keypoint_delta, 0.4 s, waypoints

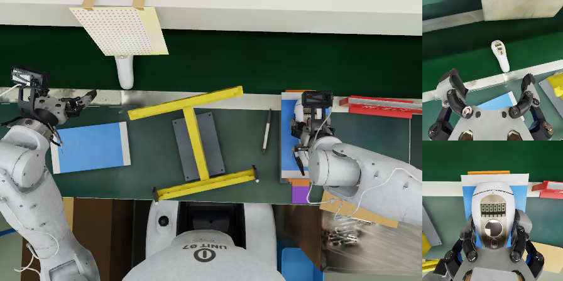R 264 854 78, 1 86 50, 100 -1 -1, 79. L -362 748 163, 21 56 80, 97 -1 -25, 120. Camera 962, -1 100 3, 100 1 0

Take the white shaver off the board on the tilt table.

R500499498541501498459501498
